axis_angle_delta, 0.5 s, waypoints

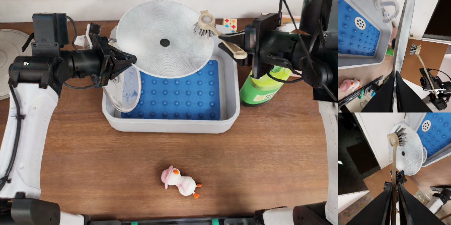R 354 -104 436, 52 70 -49, -62 -9 -78, 14. L 385 91 326, 34 -83 -45, 27 -37 89, 3. Camera 31 16 894, 36 -2 -93, -3 -100 1

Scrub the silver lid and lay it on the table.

right position: 0.0 -0.1 0.0; rotation: -0.61 0.16 -0.77 0.3; gripper: 0.0
left position: -1.0 -0.7 0.9; rotation: -0.40 -0.37 -0.84 3.9; gripper: 0.0
